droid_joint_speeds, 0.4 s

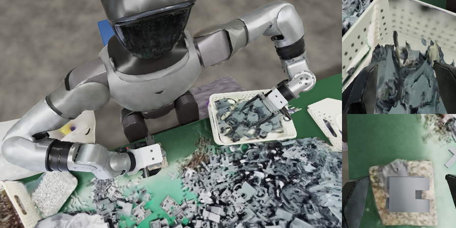R joints -38 -71 48 -44 45 47 26, 165 -68 69, 3 57 -82, 100 -8 -2, 68. L joints 33 86 2 13 -54 -36 -73, 145 242 92, 17 -79 -59, -97 -23 3, 49. Camera 211 -34 668, -26 9 -96, 32 95 0

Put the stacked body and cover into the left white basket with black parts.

[0.00, 0.00, 0.00, 0.00, 0.00, 0.00, 0.00, 0.16, 0.41, 0.09, 0.40, 0.01, -0.24, 0.07, -0.03, 0.39]
